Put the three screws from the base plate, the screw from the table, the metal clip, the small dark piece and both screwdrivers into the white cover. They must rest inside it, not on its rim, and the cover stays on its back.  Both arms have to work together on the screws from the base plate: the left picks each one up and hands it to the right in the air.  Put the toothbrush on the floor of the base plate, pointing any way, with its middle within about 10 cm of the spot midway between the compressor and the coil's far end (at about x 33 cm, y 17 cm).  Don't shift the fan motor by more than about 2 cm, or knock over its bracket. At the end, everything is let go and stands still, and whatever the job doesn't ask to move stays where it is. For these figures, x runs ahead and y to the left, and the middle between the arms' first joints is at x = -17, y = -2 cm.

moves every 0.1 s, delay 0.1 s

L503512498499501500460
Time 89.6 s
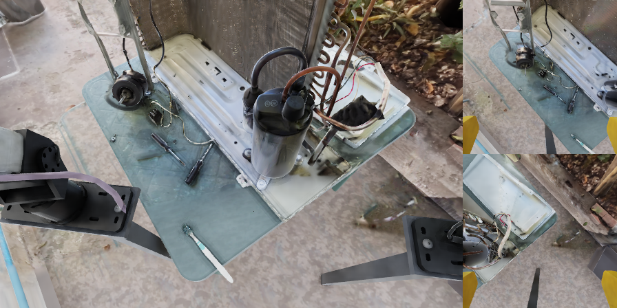C563 R597529330504587550600500491094 L424530352506587549599500489094

L507523497497502501460
L509532495497502501470
L512533494498503502488
L512534492498502502494
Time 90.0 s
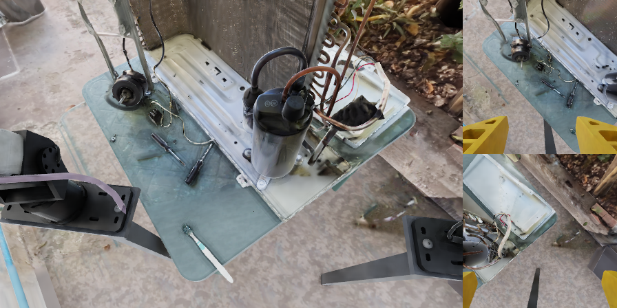C563 R597529330504587550600500491094 L425540351507590544599499487046

L509523494
L509524495499501502500
L510527496500502502500
L511534494498502502500
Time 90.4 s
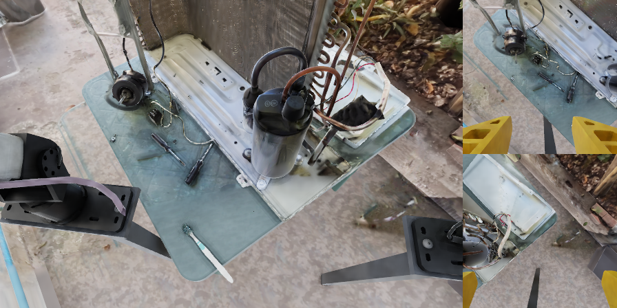C563 R597529330504587550600500491094 L429552349507591540599500483043

L508526495
L508525495499501502500
L510527496500501502500
L512533494499502502500
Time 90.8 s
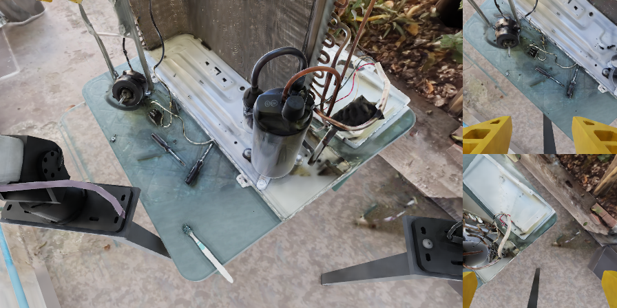C563 R597529330504587550600500491094 L432563347507593536598500480043

L509525495
L508525495499501502500
L509528496499501502500
L511535494498502502500
